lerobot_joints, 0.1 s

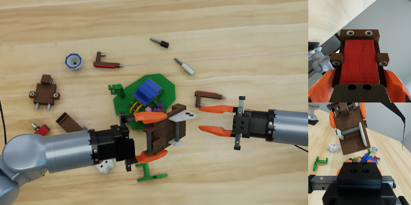R joints 18 98 -23 -45 52 -49, 271 -117 183, 26 92 -31, 91 -13 38, 32. L joints -43 101 -36 -50 -37 -129, 234 -19 230, 13 -97 -22, 78 -4 63, 72. Camera 138 1 756, 30 -2 -95, -8 -100 0
{"right_j1.pos": 18.1, "right_j2.pos": 97.5, "right_j3.pos": -22.6, "right_j4.pos": -44.9, "right_j5.pos": 52.0, "right_j6.pos": -48.7, "right_grip.pos": 36, "left_j1.pos": -43.0, "left_j2.pos": 101.4, "left_j3.pos": -35.5, "left_j4.pos": -49.8, "left_j5.pos": -37.2, "left_j6.pos": -129.2, "left_grip.pos": 79}

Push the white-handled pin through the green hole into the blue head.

{"right_j1.pos": 18.0, "right_j2.pos": 97.4, "right_j3.pos": -23.3, "right_j4.pos": -43.1, "right_j5.pos": 49.6, "right_j6.pos": -45.8, "right_grip.pos": 34, "left_j1.pos": -43.1, "left_j2.pos": 100.8, "left_j3.pos": -35.3, "left_j4.pos": -49.3, "left_j5.pos": -36.4, "left_j6.pos": -126.1, "left_grip.pos": 64}
